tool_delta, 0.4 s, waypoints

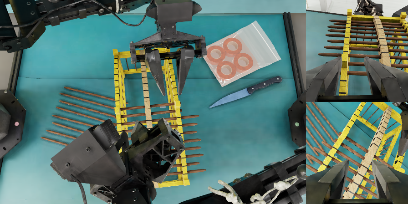R -41 425 79, -18 65 73, 76 -38 53, 27. L 36 471 173, 10 35 -93, -99 -6 -12, 27. Camera 694, -1 96 29, 100 1 0

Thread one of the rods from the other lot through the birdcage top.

R502471547476532555501 L558587448524462472501
